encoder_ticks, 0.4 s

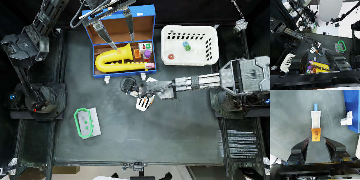R joints -1 21 8 -1 61 26, 4 -50 47, 3 -1 -100, 90 -43 3, 50. L joints 36 26 -59 -63 114 76, 102 35 426, -73 -38 -57, -35 92 -16, 46. Camera -136 -5 860, 22 2 -98, -1 -100 -2
2035,2283,2139,2033,2739,2348,50,2463,2341,1382,1326,3343,2917,46

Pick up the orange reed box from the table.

2037,2304,2151,2027,2706,2351,50,2463,2341,1382,1326,3343,2917,46
